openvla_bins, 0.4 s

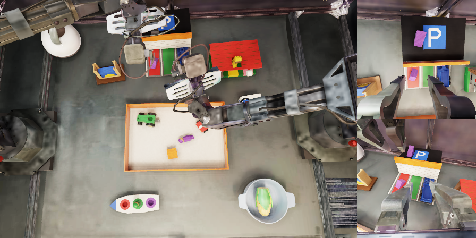R 9 -164 658, -32 -78 54, 94 -35 5, 33. L -91 -249 667, 12 3 99, 99 -8 -12, 37. Camera 725, -2 -22 -98

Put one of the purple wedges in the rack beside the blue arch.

123 126 128 127 127 125 137 129 116 135 133 122 139 154
